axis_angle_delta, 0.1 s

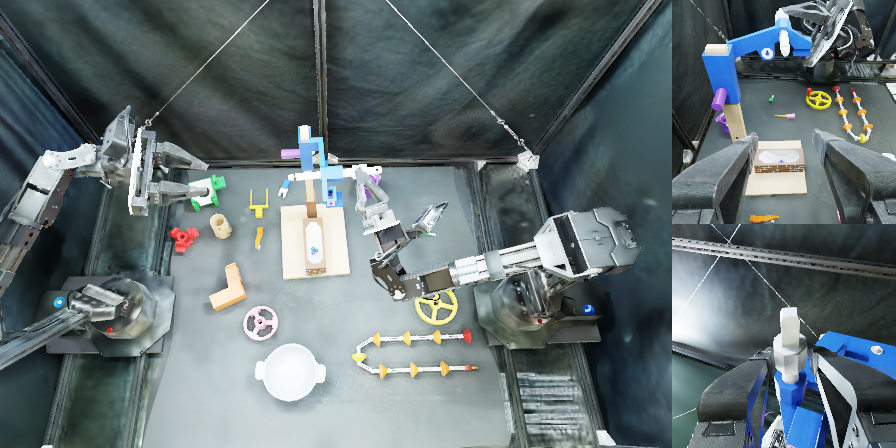R 157 -68 387, 88 31 37, 38 4 -92, 24. L 148 216 394, 5 -96 -27, -100 -6 3, 42. Camera -251 -6 1043, 43 -2 -90, -2 -100 2

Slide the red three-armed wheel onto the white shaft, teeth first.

right position: -0.1 1.0 -0.2; rotation: -0.67 -0.14 0.73 1.3; gripper: 1.8
left position: 0.0 0.0 0.0; rotation: 0.70 0.68 -0.21 0.1; gripper: 4.3
